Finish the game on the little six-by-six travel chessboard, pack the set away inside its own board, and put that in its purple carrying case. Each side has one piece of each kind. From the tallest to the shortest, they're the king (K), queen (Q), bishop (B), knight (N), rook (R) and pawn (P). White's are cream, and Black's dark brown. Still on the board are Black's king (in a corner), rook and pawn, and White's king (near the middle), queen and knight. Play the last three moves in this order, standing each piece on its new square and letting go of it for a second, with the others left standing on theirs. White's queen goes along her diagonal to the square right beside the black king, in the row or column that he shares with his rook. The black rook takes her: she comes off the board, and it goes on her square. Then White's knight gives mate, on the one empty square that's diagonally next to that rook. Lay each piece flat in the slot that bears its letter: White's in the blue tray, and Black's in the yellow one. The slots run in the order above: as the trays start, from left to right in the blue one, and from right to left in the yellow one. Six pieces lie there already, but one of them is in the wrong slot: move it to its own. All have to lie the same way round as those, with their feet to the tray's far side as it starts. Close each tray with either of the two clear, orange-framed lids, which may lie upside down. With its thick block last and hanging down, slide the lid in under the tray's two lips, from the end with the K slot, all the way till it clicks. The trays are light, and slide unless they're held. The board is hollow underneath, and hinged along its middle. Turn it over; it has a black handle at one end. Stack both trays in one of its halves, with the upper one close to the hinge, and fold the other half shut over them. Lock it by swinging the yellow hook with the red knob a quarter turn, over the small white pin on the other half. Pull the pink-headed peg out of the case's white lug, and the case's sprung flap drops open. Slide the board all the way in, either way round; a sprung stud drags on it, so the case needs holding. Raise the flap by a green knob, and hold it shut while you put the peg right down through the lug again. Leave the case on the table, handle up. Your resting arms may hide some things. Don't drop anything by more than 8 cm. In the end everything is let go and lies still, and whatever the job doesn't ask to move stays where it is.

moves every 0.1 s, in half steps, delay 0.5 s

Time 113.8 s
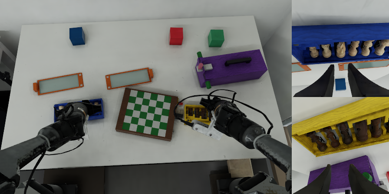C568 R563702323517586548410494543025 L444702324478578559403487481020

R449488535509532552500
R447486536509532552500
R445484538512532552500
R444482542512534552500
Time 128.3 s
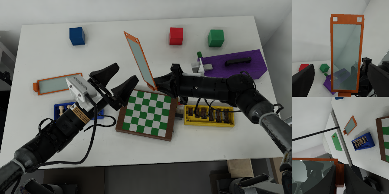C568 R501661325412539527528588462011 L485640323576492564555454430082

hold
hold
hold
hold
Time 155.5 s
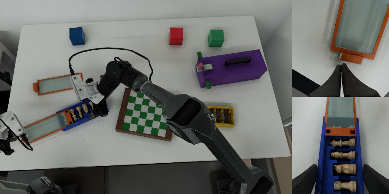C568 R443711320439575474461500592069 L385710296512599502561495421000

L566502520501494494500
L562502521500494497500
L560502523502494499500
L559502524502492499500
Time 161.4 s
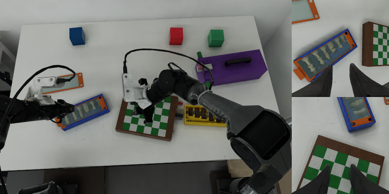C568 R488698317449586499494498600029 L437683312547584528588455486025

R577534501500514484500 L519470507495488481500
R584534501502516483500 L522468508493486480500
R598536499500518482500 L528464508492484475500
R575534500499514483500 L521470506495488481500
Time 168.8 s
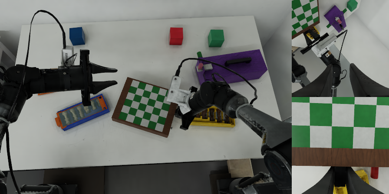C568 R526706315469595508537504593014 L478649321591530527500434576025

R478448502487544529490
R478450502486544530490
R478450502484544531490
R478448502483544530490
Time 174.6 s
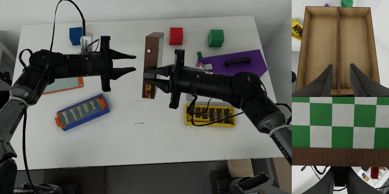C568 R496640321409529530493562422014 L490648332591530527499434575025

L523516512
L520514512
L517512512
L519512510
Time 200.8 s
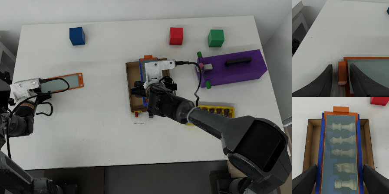C568 R504697341495581559600501506069 L393711343490558581599497515025

R533510509500498500490
R536510509
R533506509502498499490
R528502508
R524502506
R522500505501496502490
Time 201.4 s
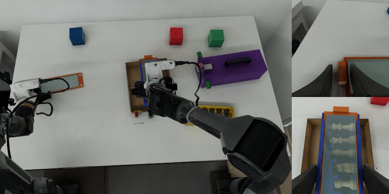C568 R505697341496581559600501506069 L393711343490558581599497515025

R515498503
R510502502
R504508502
R503510500
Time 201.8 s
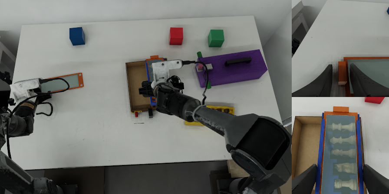C568 R511700343496581559600500507069 L393711343490558581599497515025

R503514497
R503514497
R503510497
R503508497
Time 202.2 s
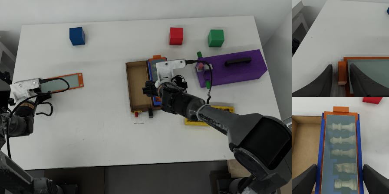C568 R513701344495581559600500508069 L393711343490558581599497515025

R505506496
R503506497
R505506496
R503504497
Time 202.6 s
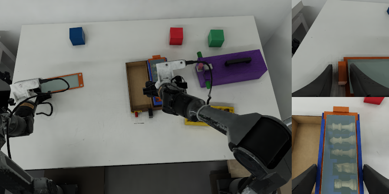C568 R513702344494580560600500510069 L393711343490558581599497515025

R503504497
hold
hold
hold
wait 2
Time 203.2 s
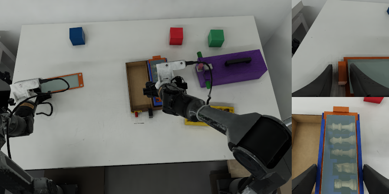C568 R513703344494580559600500509069 L393711343490558581599497515025

R502508499
R502514499
R500514500
R500514503
R500514503
R500516503
R500516503
R500508503
hold
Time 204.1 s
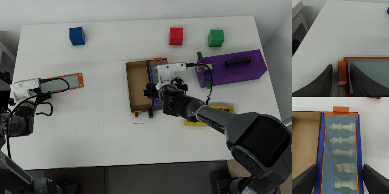C568 R514705343495581559600501508069 L393711343490558581599497515025

hold
hold
hold
R503500500500500497514 L500500500500500500474
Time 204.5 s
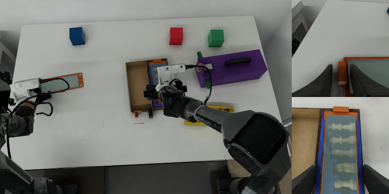C568 R514708344494581559600501508069 L393711343490558581599497515025

R503500500500500497509 L500500500500500500474
R500500500500500497507 L500500500500500500488
L500500500500500500489
L500500500500500500489
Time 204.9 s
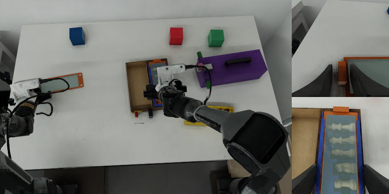C568 R514708344494581559600501508069 L393711343490558581599497515026

L500500500500500500489
R500478497501500502500 L500484500
R499456496501500504500 L500468500
R497442487501496517500 L503456497496496495490
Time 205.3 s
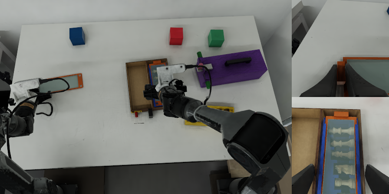C568 R514708344494580559600501509078 L393711343490558581599497515012

R493438480503492531500 L507454496491490492490
R494440471503490541500 L537466488483484483490
R489442465503488547500 L560476481478480474490
R487460472504490536500 L545486486484482477490
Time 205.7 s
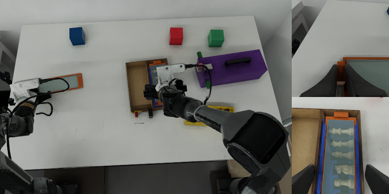C568 R514707344494580559600500509078 L392710343489558581599497515012

R484464477504492533506 L550490482486486477490
R484464477506492532506 L560488481486490477490
R482458476505490535500 L577484477487492475490
R481456474507490536500 L583486472484494472490
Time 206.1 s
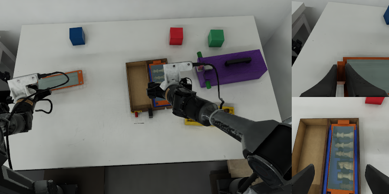C568 R514697341482578560598514512078 L396704342488563577598494519012

R480456473506490539500 L585488471484496472490
R480458473508490540500 L587490470484500472490
R481468480507494533500 L559494480489502481490
R479466484508496532500 L560494481488504479490
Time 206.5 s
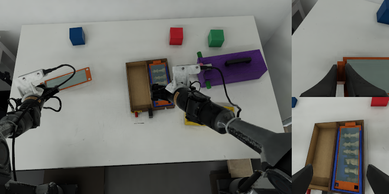C568 R513691337469572562595527516083 L406701338491569571595485527012

R480460485511496535500 L569492479485506476490
R479450484513494541500 L585490474483506470490
R477444485517494546500 L589490470483508467490
R476442484517494548500 L591490469483510467490
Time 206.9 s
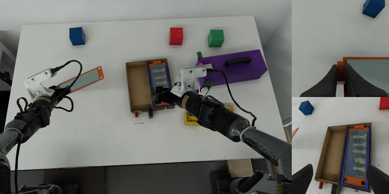C568 R512685333456565562589540522083 L420699334500574567591473530012

R476442486517494546500 L585492471486512470490
R478442489517496548500 L589490470483514467490
R481440493518496550500 L594490469480514467490
R484442493517496548500 L587492470480514470490
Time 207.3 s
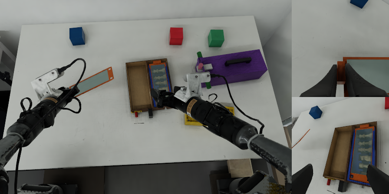C568 R512683330449559563585547524083 L429697331509577563589465529012

R486444496519498551500 L590492467476516468490
R487446500519500554500 L594492463473514465490
R491450505517502548500 L584494466474512469490
R495458509512504537500 L586494462471512465490
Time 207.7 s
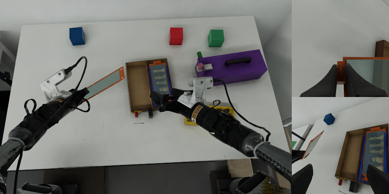C568 R510678327439547564576559530083 L441695327523577559583452529012

R499462511509504526500 L592494460466514463490
R499468511509506521500 L577498464469512469490
R499470511508506519500 L582500461466514468490
R499470511508504519500 L586498457462514464490
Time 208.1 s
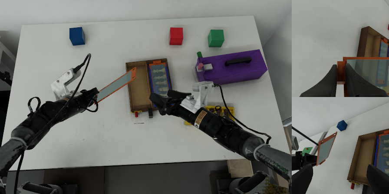C568 R507674324429529564561570536083 L455692324540576551576441528012

R498470510508502519500 L595496452457514458490
R495472507508500516500 L594494450454514455490
R497474505506502513500 L572494458463512465490
R498478504506502511500 L569492458462512464490
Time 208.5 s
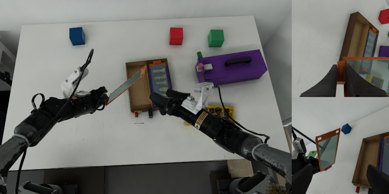C568 R507672324428524565558573537083 L465689321552574544568434531012

R498484501504500507500 L568488459462512464490
R499490498 L565488459465512464490
R497496497 L559486459464512463490
L555484460464510463490
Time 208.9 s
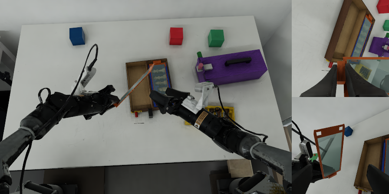C568 R507671325428520566555575537083 L474689319563570533558429540012

L555482460466512463490
L549478465472510466490
L547476466469510463490
L547474466467508460490
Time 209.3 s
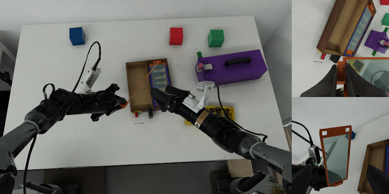C568 R507669326428516568552577538083 L479689317570566527551428547012

L547472463465508459490
L546470464462506454490
L543468464456504448490
L537468466464504454490
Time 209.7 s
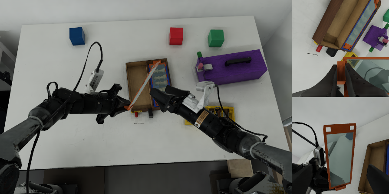C568 R507668326428515567552577538083 L484689316576561520542429556012

L534464466474508462490
L532464466482512468490
L530464464484512472490
L530464464484512472490
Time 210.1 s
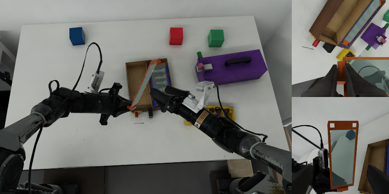C568 R507668326428516567552577538083 L486690315582555517533432566012

L530464464486512470490
L529466466487514475490
L524470467489514478490
L521472469493514482490
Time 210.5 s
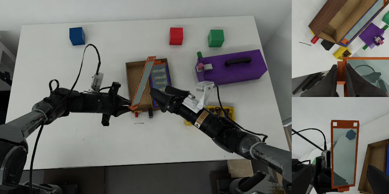C568 R507669326428516567552577538083 L487690315584551516527435571012

L516476476496512485490
L513480481495508488490
L510486487498506491490
L506490492499504496490
